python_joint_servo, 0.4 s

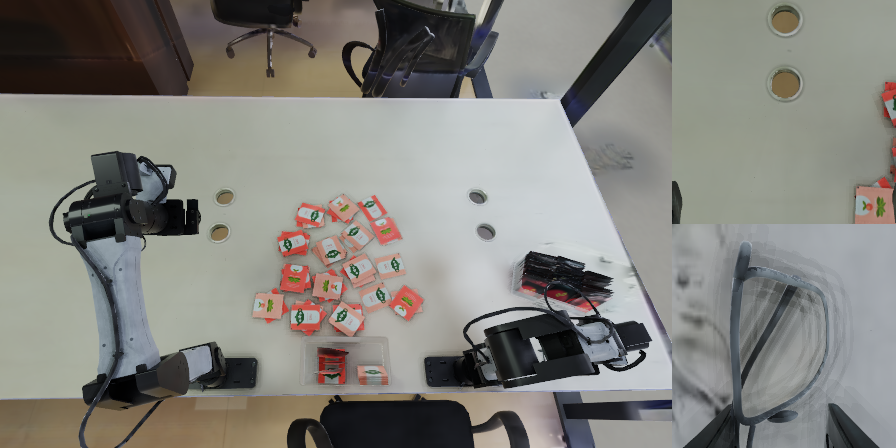R joints -81 74 37 -36 4 9, 29 -557 35, -2 -29 -96, -100 1 2, 41. L joints 13 76 98 -84 5 10, 273 356 304, 48 1 -88, 2 -100 0, 98. Camera -88 38 969, 46 -3 -89, -1 -100 2
right.servo_j([-1.412, 1.298, 0.639, -0.620, 0.069, 0.161])
right.gripper.move(0.041)
left.servo_j([0.221, 1.328, 1.707, -1.458, 0.095, 0.180])
left.gripper.move(0.098)

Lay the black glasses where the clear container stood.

right.servo_j([-1.201, 1.136, 0.991, -1.026, 0.113, 0.268])
right.gripper.move(0.038)
